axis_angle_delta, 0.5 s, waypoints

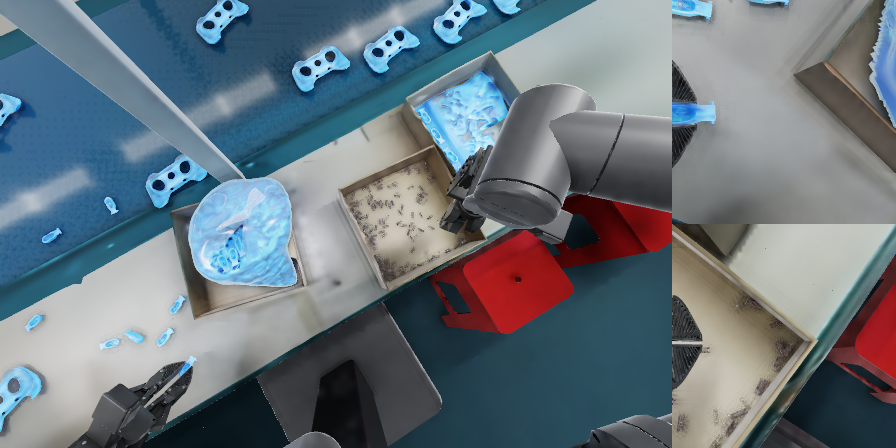R 162 -446 85, -8 -5 -100, -56 83 0, 3. L 167 183 61, 20 -36 -91, -88 -47 -1, 16. Camera 188 -196 701, 15 -7 -99, -49 -87 -1

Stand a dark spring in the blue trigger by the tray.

right position: 0.3 4.8 4.3; rotation: -0.05 0.22 -0.97 46.9; gripper: 0.0
left position: -3.2 -8.3 -1.3; rotation: -0.13 -0.02 -0.99 9.0; gripper: 0.0
